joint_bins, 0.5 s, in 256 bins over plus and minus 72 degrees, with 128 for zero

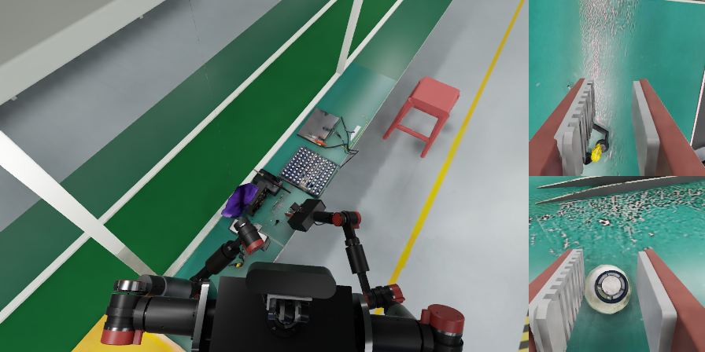R joints 127 -95 -105 -63 33 67 -42, 502 -38 29, 40 55 -73, 82 -58 0, 24. L joints -101 -113 149 -111 12 126 -28, 331 102 106, 18 -9 -98, -43 -90 0, 18. Camera -93 40 1276, 53 3 -85, 8 -100 1

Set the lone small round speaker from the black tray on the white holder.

123 135 132 97 129 152 136 86 128 128 128 128 128 128 128 63
